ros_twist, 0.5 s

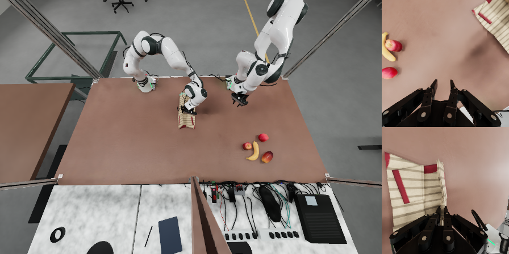R 356 -84 78, 0 -51 -86, -1 -86 51, 12. L 374 384 243, 0 0 -100, -70 -72 0, 39. Camera 877 -12 1040, -35 1 -94, 1 100 0

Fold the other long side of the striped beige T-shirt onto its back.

right_twist: {linear: {x: 0.000, y: 0.000, z: 0.000}, angular: {x: 0.00, y: 0.00, z: 0.00}}
right_gripper: {position: 0.000}
left_twist: {linear: {x: 0.000, y: 0.000, z: 0.000}, angular: {x: 0.00, y: 0.00, z: 0.00}}
left_gripper: {position: 0.038}
